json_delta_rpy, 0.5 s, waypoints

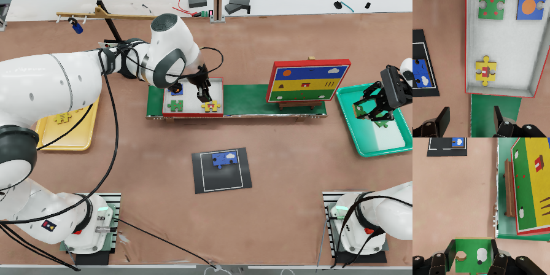R 333 -495 229, 1 48 -88, 100 4 3, 51. L 414 43 236, -2 -28 -96, 100 4 -4, 62. Camera -39 29 1042, 32 3 -95, -1 -100 -3

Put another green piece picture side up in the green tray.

{"right": {"position": {"x": 65.2, "y": -90.1, "z": -68.5}, "rotation": {"roll": -17.9, "pitch": -0.3, "yaw": 16.0}, "grip": 0.12}, "left": {"position": {"x": 20.0, "y": -4.5, "z": -97.9}, "rotation": {"roll": 4.2, "pitch": -1.9, "yaw": -2.4}, "grip": 0.69}}
